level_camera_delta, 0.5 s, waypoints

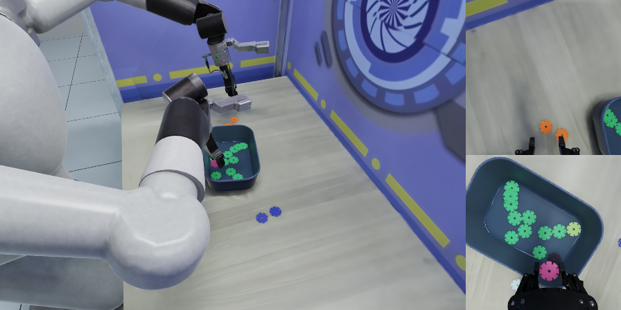R -59 585 562, 21 96 15, 56 1 -83, 32. L -8 575 864, 25 97 -2, -6 0 -100, 40. Camera 681, -2 71 70, 100 2 0

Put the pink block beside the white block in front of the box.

R409556471499454499497 L500500500500500500501
